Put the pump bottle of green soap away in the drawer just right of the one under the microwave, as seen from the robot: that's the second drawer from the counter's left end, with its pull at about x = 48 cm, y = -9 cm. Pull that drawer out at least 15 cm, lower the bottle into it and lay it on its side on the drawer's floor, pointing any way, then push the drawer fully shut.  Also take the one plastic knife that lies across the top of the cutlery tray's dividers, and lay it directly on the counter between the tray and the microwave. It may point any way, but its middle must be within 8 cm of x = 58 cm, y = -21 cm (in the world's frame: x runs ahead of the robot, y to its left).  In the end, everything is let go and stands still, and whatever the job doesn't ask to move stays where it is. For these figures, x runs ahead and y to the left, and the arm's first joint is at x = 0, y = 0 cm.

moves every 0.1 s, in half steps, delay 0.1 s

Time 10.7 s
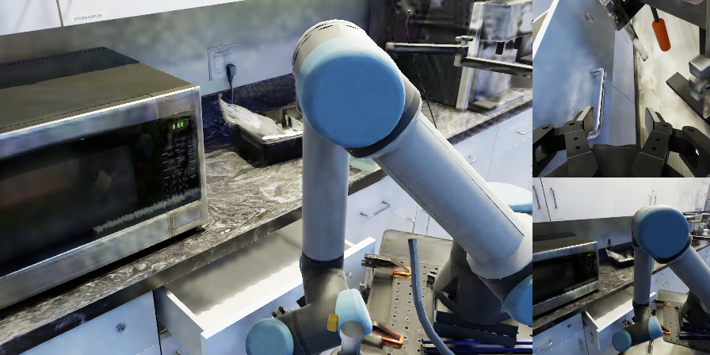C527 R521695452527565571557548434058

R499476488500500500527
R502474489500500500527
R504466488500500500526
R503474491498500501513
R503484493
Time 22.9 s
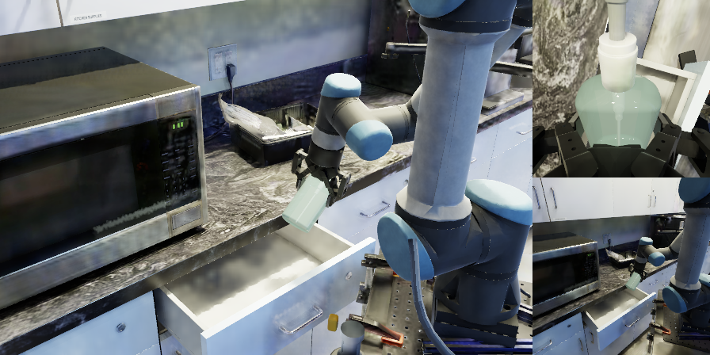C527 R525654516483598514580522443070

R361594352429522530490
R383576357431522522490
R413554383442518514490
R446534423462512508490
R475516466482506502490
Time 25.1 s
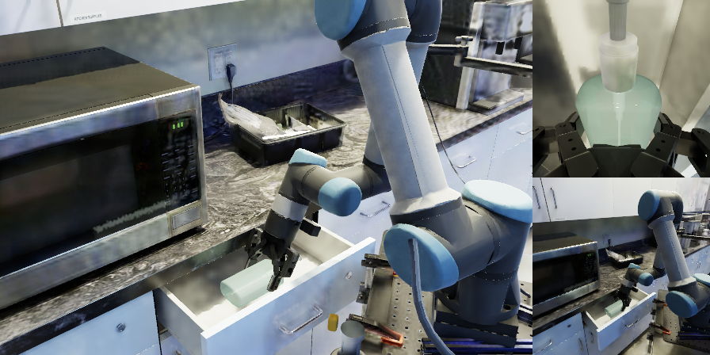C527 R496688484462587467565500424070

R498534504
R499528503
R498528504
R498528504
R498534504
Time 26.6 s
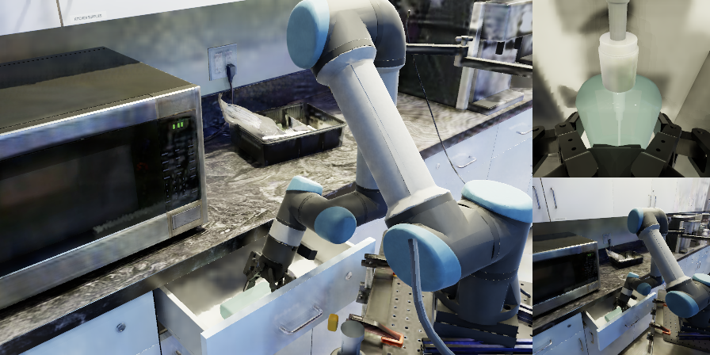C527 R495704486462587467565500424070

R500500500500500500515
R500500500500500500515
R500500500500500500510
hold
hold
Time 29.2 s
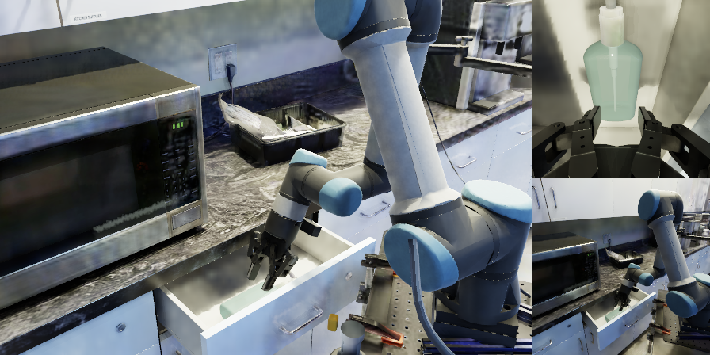C527 R496686484462586467565500424040

R506466494
R507466493
R505476497
R505476497
R505474497
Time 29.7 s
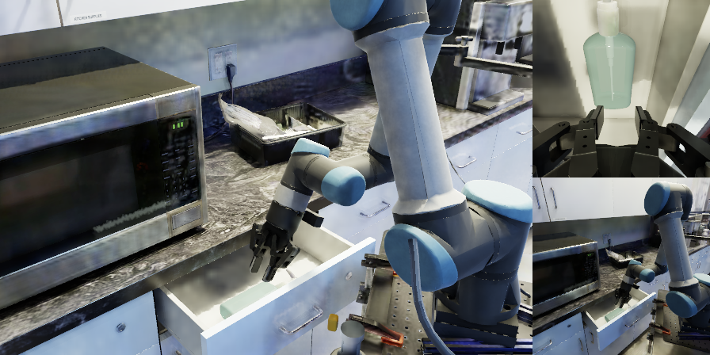C527 R497679483462587467565500424036

R506466494
R507466493
R507466493
R507476496
R503488498
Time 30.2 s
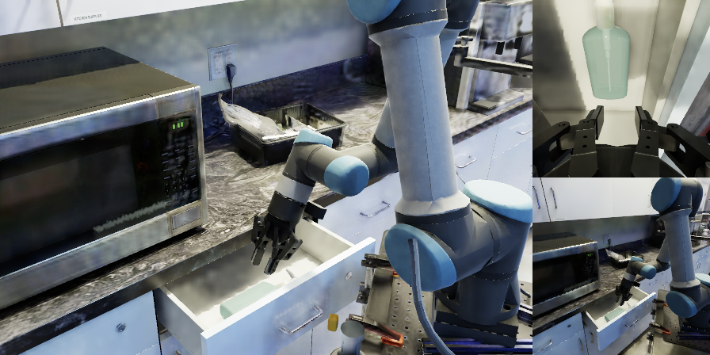C527 R498672481462587467565500424036

hold
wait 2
R505498489507502500500
R508496480515504497500
R512496471522506497500
R508496476519506497500
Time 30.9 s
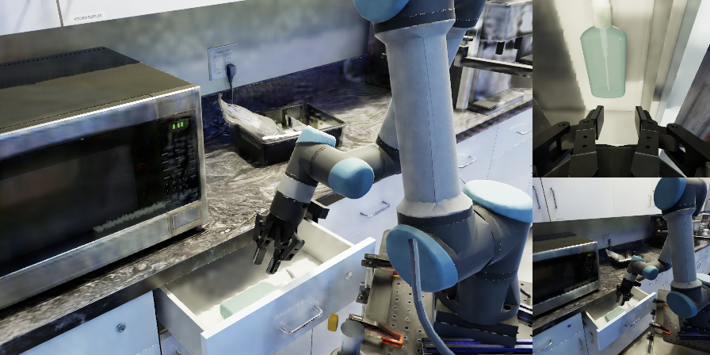C527 R500671478463589475564505423036

R508496476518506498500
R508494476518506495500
R509494470521508496500
R508496476519506497500
R508496476518506498500
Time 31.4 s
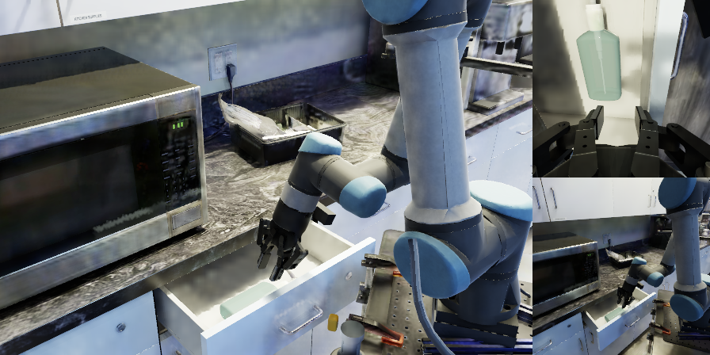C527 R501671473464593489560514421036

R507496474519506497500
R508496468521508496500
R507496474517506496500
R509498474517506496500
R509498474519506497500
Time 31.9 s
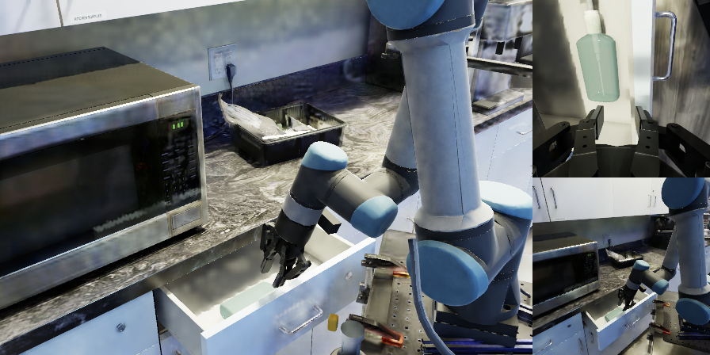C527 R503669468467594504557524421036

R511496469522506497500
R509498474517506496500
R509498474517506496500
R509498474518506495500
R511496469523506494500
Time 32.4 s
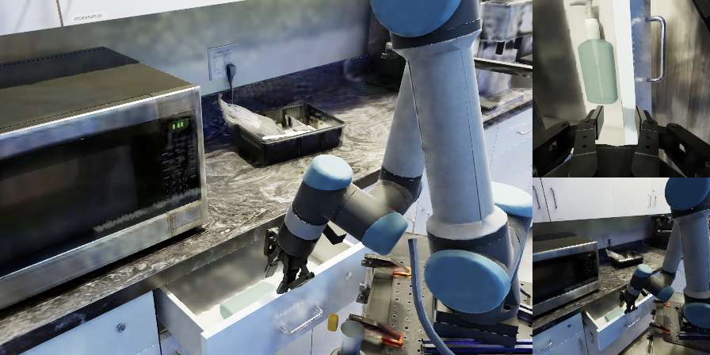C527 R505669462470593520554534423036

R508498473517506496500
R507498474518506498500
R507500474519506497500
R509498470523508494500
R506500477517506496500
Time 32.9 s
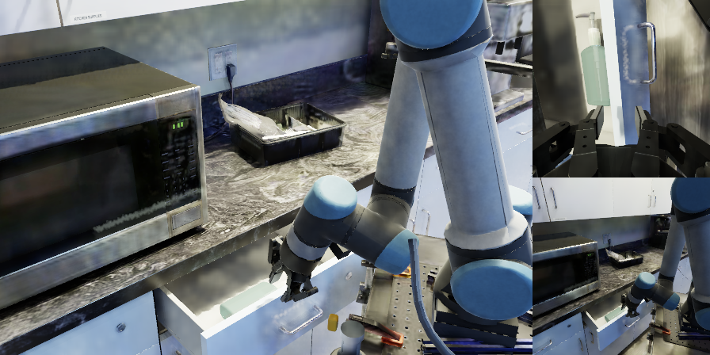C527 R507668456474590535551544426036

R507502478518506498500
R508508476521506496500
R507508471526508495500
R505516475526508495500
R506522479524508496500
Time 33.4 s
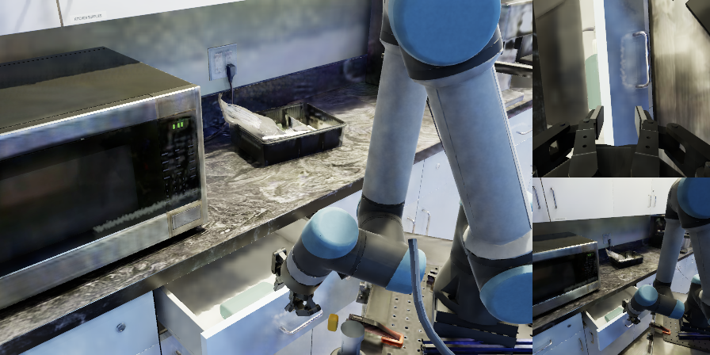C527 R509669450480582553549555432036

R505528482523508494500
R503520486517506496500
R502524492512504497500
R501528497511504498500
R499536498512504497500
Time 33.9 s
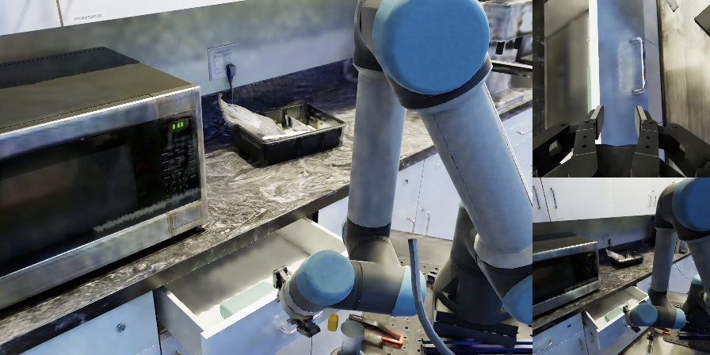C527 R510674447485575564547562438036

R499534498513504498500
R499534498513502498500
R501534497511504498500
R499526498508502497500
R497526502506502498500
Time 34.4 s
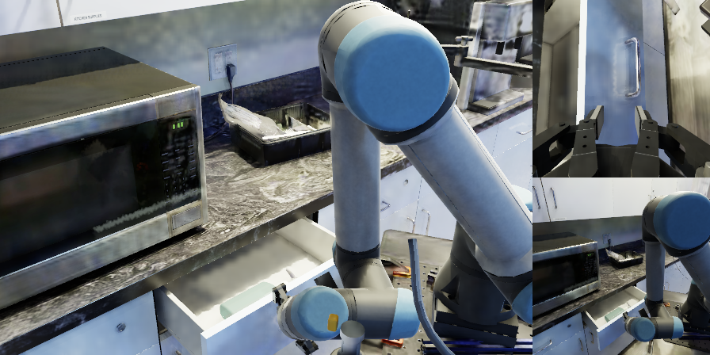C527 R510681447488570570547567442036

R494528506506502498500
R491534508507502500500
R491534508507502500500
R493534507506502498500
R493532507506502498500
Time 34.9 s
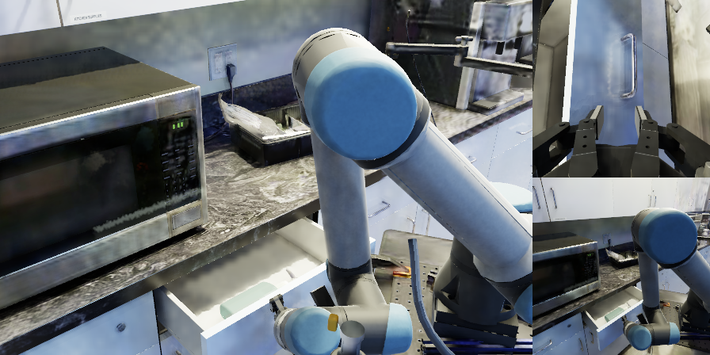C527 R509687449489566574546569445036

R493532507
R494526506504500499500
R492514510
R489504512
R485502517
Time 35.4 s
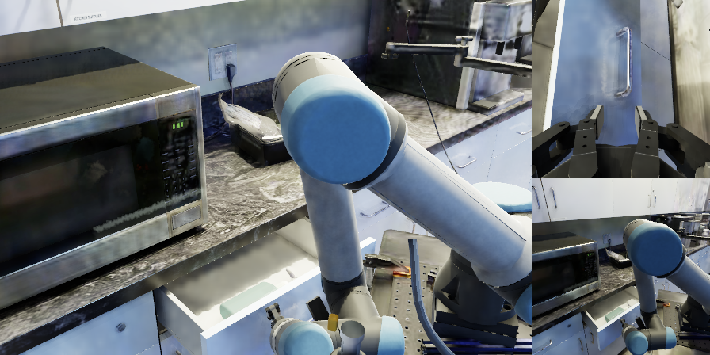C527 R508692450490564576547571447036

R485504517
R481504522
R479502523
R476502525
R476502525
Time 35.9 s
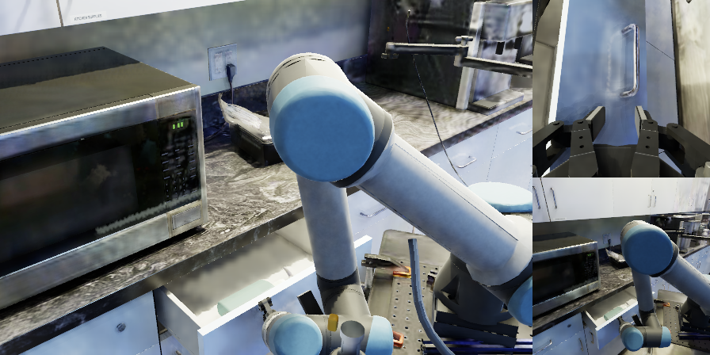C527 R504692455490564576547570447036

R477504527
R477502527
R479502523
R478502524
R478504524
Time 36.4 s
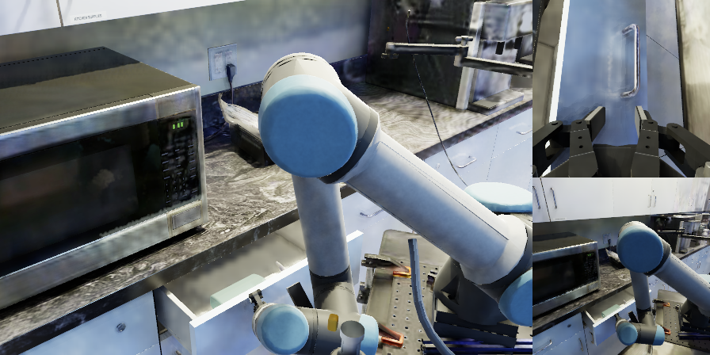C527 R499692461490564576547571447036

R476504525
R476502525
R476502525
R477502527
R478502524
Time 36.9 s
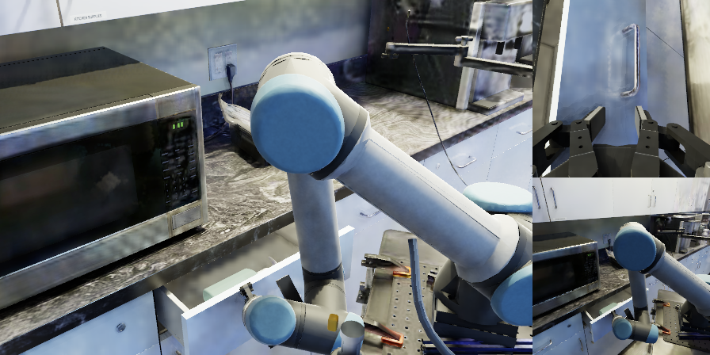C527 R494692466490564576547570447036

R478502524
R478502524
R477504527
R477504527
R477504527
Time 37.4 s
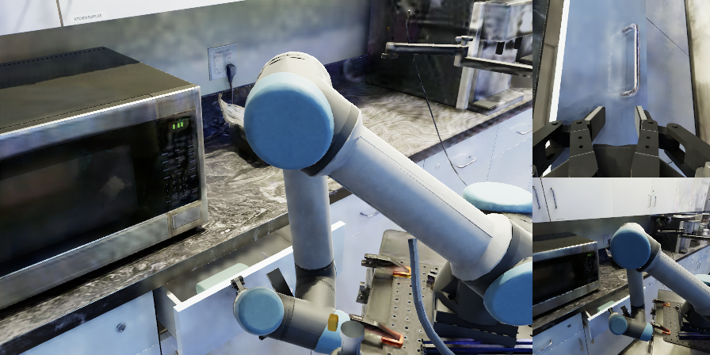C527 R490692471490564576547571447036

R477502527
R478502524
R478502524
R478502524
R477502527
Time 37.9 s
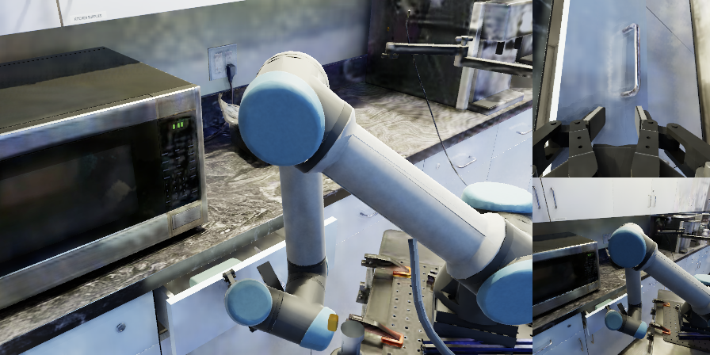C527 R485692477490564576547570447036

R477502527
R477502527
R477502527
R478502524
R478502524
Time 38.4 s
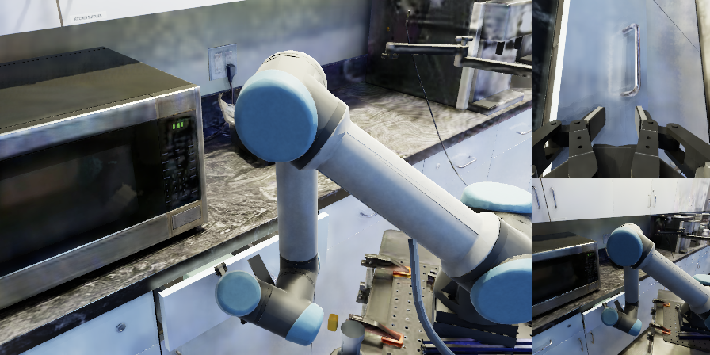C527 R480692483490564576547570447036

R479504526
R483504521
R486504519
R487502516
R488502515
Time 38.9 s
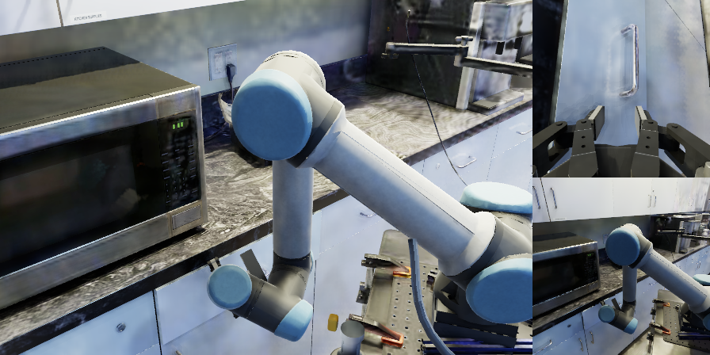C527 R476692487490564576547571447036

R491502511
R494504509
R494504509
R494504506
R497502502
